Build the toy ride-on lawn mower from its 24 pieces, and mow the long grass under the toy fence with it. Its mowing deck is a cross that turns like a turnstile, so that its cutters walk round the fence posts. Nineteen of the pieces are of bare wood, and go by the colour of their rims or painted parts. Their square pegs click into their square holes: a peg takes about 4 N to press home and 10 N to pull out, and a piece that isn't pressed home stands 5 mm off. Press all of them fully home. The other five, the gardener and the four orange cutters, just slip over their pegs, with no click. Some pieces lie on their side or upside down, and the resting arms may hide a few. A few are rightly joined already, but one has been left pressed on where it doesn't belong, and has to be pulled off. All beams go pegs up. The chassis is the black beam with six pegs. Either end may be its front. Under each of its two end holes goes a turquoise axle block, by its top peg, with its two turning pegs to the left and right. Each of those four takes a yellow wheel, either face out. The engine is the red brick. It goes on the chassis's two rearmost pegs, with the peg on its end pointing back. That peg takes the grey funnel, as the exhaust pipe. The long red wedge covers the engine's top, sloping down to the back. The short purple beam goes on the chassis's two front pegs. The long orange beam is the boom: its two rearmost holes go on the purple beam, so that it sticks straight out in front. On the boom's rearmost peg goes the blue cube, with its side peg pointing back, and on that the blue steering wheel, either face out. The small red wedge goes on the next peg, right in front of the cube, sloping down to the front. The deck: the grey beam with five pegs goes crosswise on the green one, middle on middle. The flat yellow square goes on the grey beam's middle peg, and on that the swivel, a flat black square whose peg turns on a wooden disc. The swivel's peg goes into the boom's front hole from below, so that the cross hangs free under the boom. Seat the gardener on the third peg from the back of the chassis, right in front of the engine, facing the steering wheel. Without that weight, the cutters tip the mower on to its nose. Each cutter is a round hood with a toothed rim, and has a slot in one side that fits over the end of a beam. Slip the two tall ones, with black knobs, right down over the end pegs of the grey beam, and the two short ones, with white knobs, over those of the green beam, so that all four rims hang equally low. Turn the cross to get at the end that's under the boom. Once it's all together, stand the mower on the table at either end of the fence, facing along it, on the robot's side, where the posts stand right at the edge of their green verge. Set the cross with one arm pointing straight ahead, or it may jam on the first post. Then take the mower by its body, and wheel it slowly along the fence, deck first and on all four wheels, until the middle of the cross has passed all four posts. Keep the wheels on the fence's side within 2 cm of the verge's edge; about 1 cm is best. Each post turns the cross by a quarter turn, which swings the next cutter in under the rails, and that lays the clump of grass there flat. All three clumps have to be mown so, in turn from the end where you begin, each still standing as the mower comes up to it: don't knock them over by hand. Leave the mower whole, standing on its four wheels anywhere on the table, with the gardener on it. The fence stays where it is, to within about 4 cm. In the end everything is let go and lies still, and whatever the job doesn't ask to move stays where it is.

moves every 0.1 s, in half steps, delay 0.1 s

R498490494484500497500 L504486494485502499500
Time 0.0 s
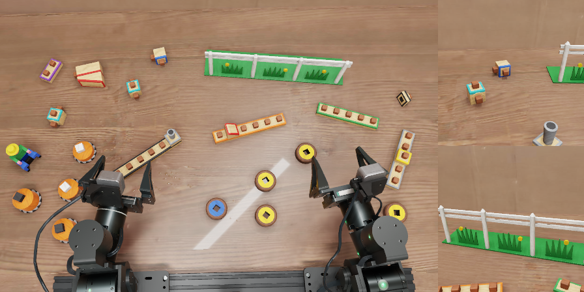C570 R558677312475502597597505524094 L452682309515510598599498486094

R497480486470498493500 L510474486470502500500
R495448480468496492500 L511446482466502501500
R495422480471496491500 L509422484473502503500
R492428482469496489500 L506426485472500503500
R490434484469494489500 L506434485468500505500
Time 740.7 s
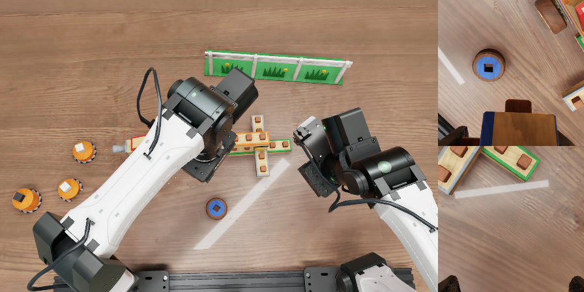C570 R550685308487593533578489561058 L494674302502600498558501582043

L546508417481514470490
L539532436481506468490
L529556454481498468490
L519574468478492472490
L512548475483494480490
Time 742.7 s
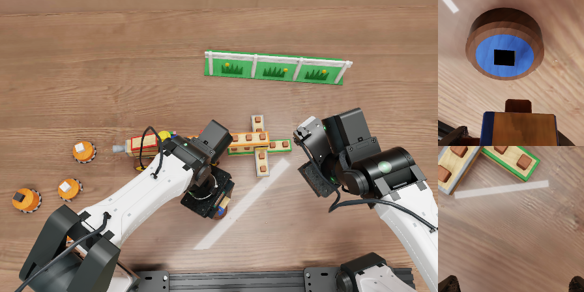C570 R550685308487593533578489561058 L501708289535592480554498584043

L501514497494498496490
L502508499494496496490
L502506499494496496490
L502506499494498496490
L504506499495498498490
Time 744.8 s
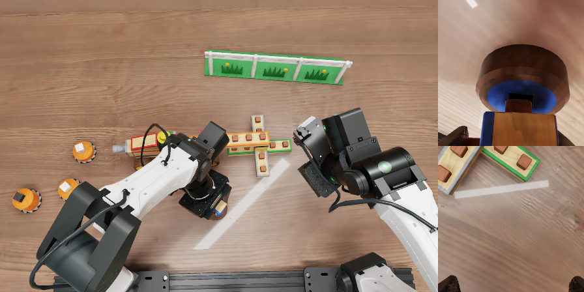C570 R550685308487593533578489561058 L499715287532590470558506581043

L505488509
L505488509
L506490511
L505492509
L504496505
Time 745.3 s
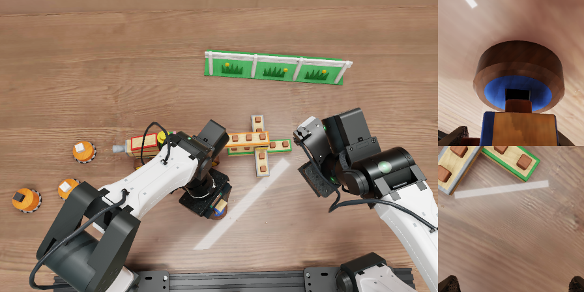C570 R550685308487593533578489561058 L500714288532590470559505581043

L503498503
L501498502
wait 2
L499502498
L496502495
L496502495
L496502495
L496502495
L496502495
L496502495
L496502495
L496502495
L497502497
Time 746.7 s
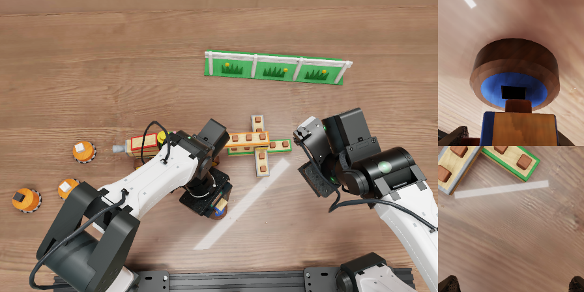C570 R550685308487593533578489561058 L500714288532590470559506581042

hold
hold
hold
hold
hold
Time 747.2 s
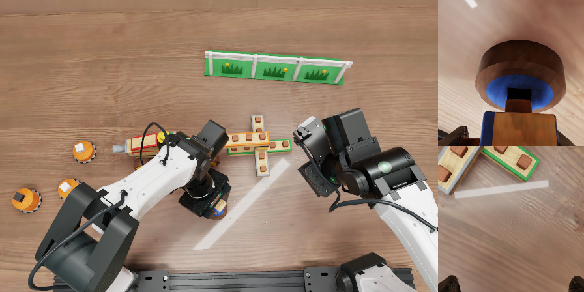C570 R550685308487593533578489561058 L499714288532590470559506581042

L499504498497500503490
L499510496495500504490
L499514496495500504490
L499518496494500506490
L497518497494500506490
L499516496496502508490
L502514499496502508490
L504512499496502508490
L507512502498500507490
L510510503498500507490
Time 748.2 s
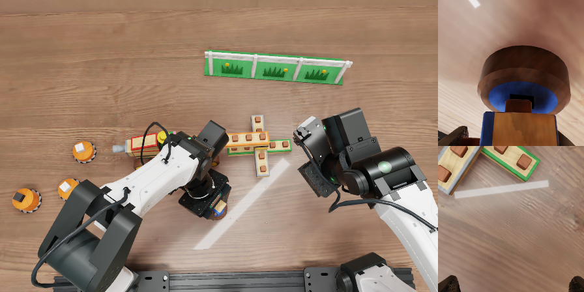C570 R550685308487593533578489561058 L499715287531590469559508580042

L512510504
L515508506
L517506507
L518504509
L512504511503500497490
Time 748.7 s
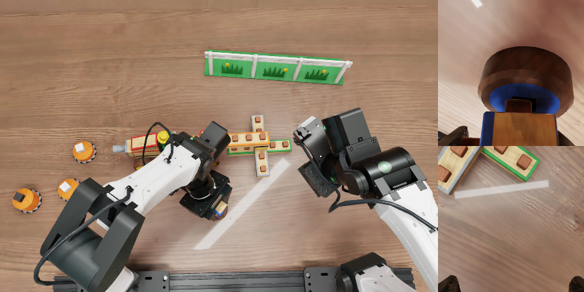C570 R550685308487593533578489561058 L500715287531590468559509581042

L504504511502500489490
L498504505503500484490
L490504495500502481490
L496500495501502485490
L501498497501502491490
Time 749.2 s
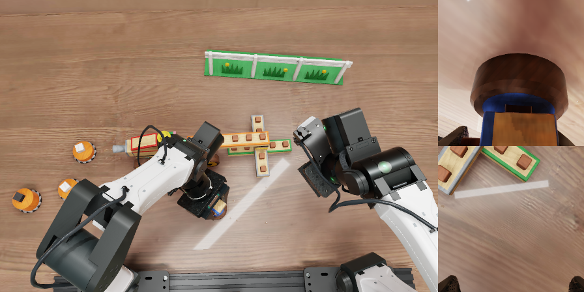C570 R550685308487593533578489561058 L499716288538587470559502581042

L506498498
L504498499
hold
hold
L499512498
L497524499498502501490
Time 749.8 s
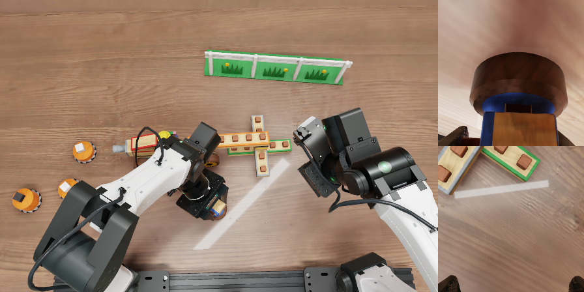C570 R550685308487593533578489561058 L500716288540587470559500581042

L487530494496502508490
L480536492496500514490
L471544489494500521490
L463552485494502527490
L465548484494502525490
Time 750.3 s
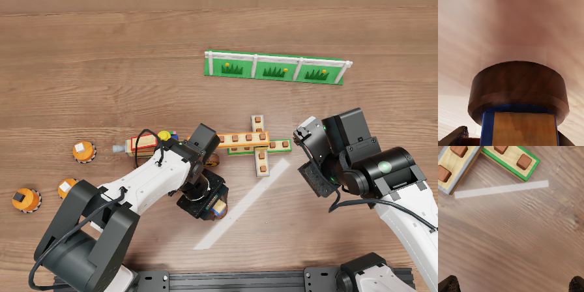C570 R550685308487593533578489561058 L500718288540587471560499580042

L466544486496502525490
L475534489494500519490
L485522493496500512490
L494512494496500506490
L501504497496500501490
L499506498
L499506498
L499506498
L499506498
L499506498
L499506498
L500506500
L500506500
L500506500
L500506500
L500502500498500501490
L500500500497500499490
L504482507501500496490
L509464514504500494490
L509446514506500494490
L511430520508500493490
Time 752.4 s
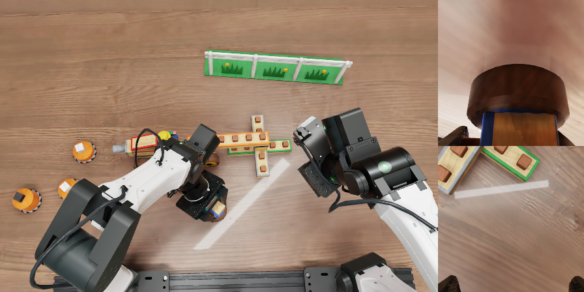C570 R550685308487593533578489561058 L499716287539586468560502580042

L509422514508498493490
L505424509504498494490
L505412509505498496490
L508398512506496494490
L511374520512496492490
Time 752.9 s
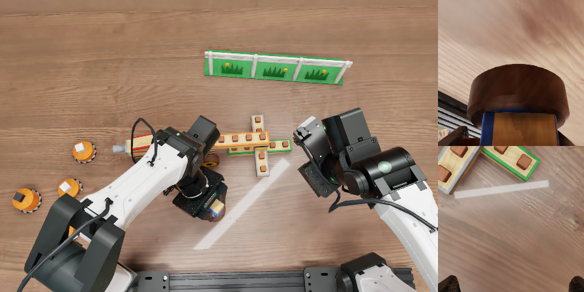C570 R550685308487593533578489561058 L498703285538586466560506580042

L510360518512494492490
L498362532512486492490
L486370547512476492490
L466412562510466492490
L456446570509462495490
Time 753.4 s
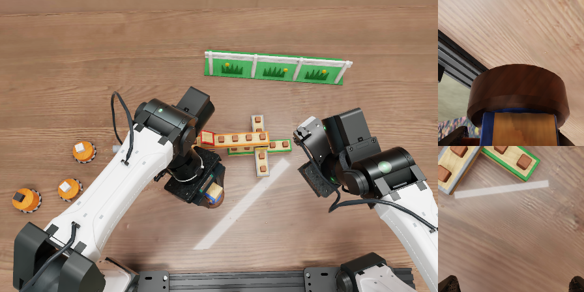C570 R550685308487593533578489561058 L496680292542586472551502586042

L456470557505466496490
L455476555504468499490
L450482559504466499490
L450484559504466499490
L446486559502466499490
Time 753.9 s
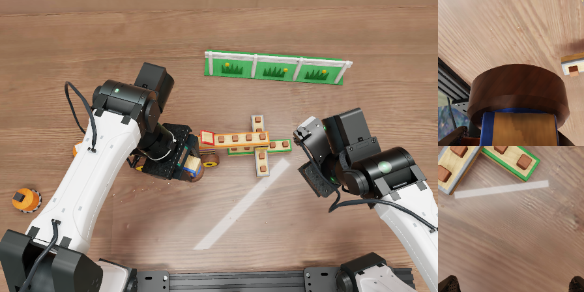C570 R550685308487593533578489561058 L485678303548586484530501595042

L443486562504466499490
L440486560504466499490
L438486559504468499490
L434486560504468499490
L430486562504468499490
